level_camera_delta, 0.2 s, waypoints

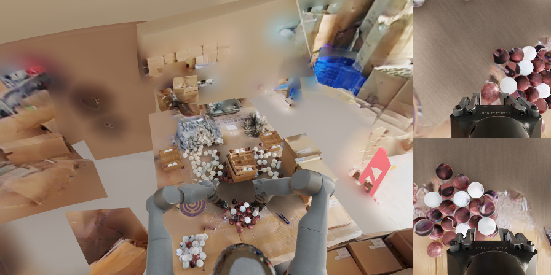R 284 1236 551, 0 100 -1, 97 0 23, 45. L 91 1267 588, 40 91 4, 84 -36 -41, 36. Camera 1310, -2 71 71, 100 2 0

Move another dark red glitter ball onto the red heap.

R499505501500500500501 L500504500500500500489
